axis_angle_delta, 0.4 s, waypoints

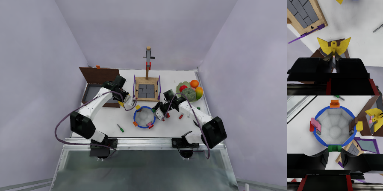R 219 -80 124, -10 73 -67, 67 55 50, 44. L 305 180 171, 18 -25 -95, -87 41 -27, 8. Camera -132 25 973, 50 -2 -87, -1 -100 2

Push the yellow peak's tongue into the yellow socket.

right gripper: 0.0
left position: -1.2 -8.0 2.0; rotation: 0.26 -0.12 -0.96 31.4; gripper: 0.0
